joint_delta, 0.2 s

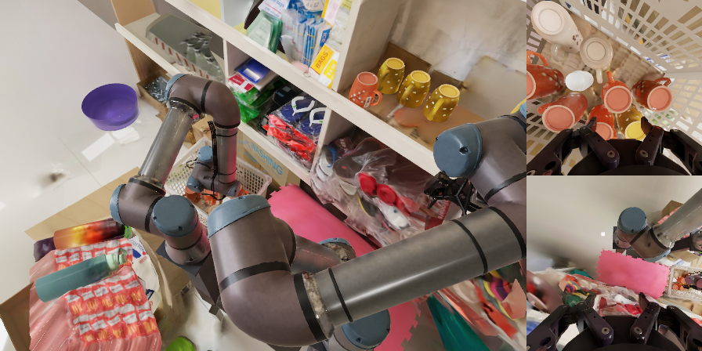R joints 45 -125 105 -70 -90 -45, 253 -344 1077, 0 0 -100, -1 100 0, 88. L joints 100 -15 119 -203 -82 -10, 412 529 347, 12 16 -98, -38 92 11, 88. Camera -248 -144 1723, 49 28 -82, 49 -87 0

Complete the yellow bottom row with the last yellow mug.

L497512488481544353499
